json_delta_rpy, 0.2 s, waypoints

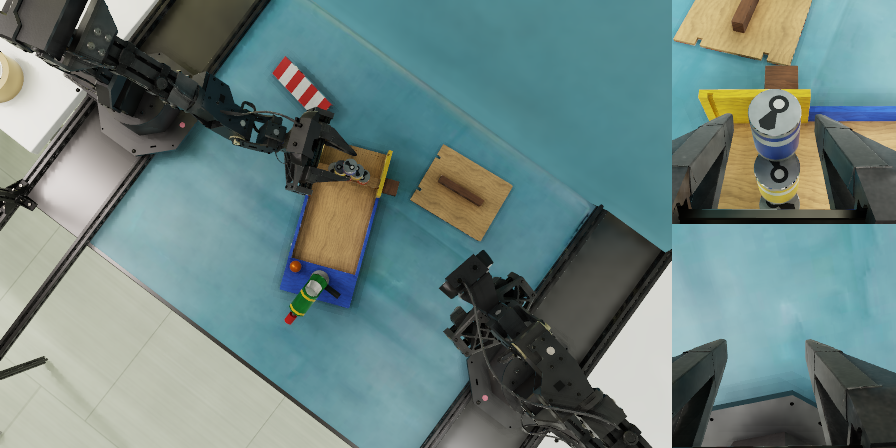R 48 -268 169, 5 20 -98, 97 -24 0, 40. L 121 54 146, 32 -84 -43, -94 -35 -1, 39. Camera -27 -23 1068, 5 3 -100, 59 -81 0

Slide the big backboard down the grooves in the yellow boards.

{"right": {"position": {"x": -0.2, "y": -0.1, "z": 0.1}, "rotation": {"roll": 0.0, "pitch": 0.0, "yaw": 0.1}, "grip": 0.65}, "left": {"position": {"x": -2.3, "y": 7.9, "z": 31.1}, "rotation": {"roll": -0.5, "pitch": -0.1, "yaw": -0.1}, "grip": 0.65}}
